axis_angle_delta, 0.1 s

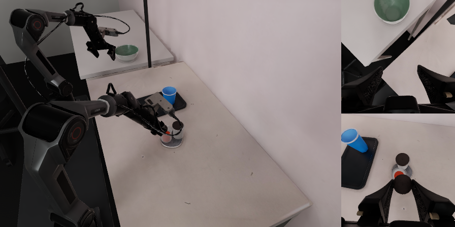R 325 -72 105, 57 11 -82, 21 -98 1, 44. L 230 480 144, 21 24 -95, 76 -65 0, 94. Camera 142 -600 702, 29 67 -69, 92 -39 0

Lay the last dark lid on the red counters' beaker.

right position: 1.2 1.2 -0.2; rotation: 0.42 -0.41 0.81 1.8; gripper: 3.1
left rotation: 0.49 -0.80 -0.36 0.1; gripper: 9.4
